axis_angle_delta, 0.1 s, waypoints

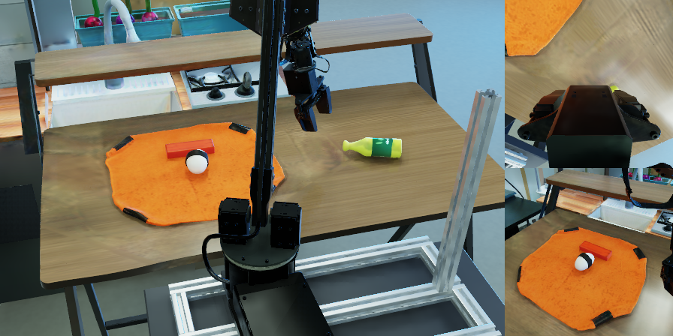R 323 -193 90, -14 -21 -97, 72 -69 5, 56. Camera -570 167 661, 79 -22 -58, -26 -96 0

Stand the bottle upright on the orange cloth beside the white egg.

position: -0.9 -6.4 0.1; rotation: -0.16 0.28 0.95 13.0; gripper: 5.6
